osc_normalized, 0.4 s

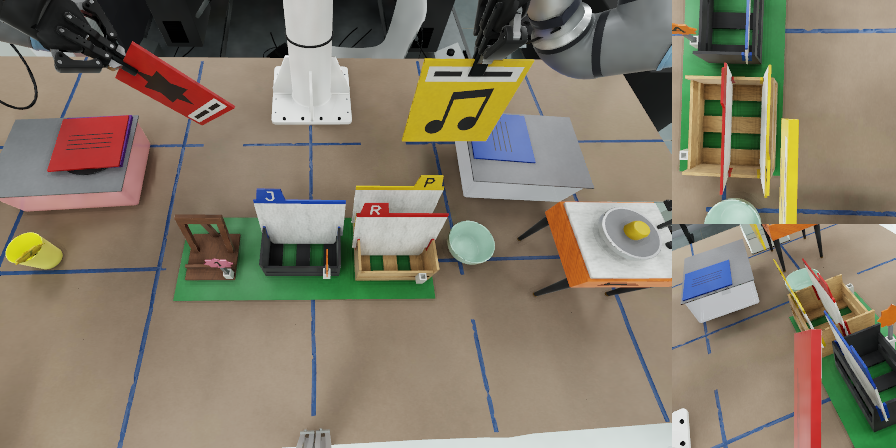R 366 -300 416, 7 71 -70, 92 -32 -23, 6. L 436 269 472, 8 0 -100, -100 3 -8, 6. Camera 853 14 801, -42 6 -91, 5 100 4

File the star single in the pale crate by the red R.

[0.082, 0.412, -0.208, 0.567, -0.269, 0.123, 0.99, 0.240, -0.218, -0.417, 0.000, 0.000, 0.000, 0.99]
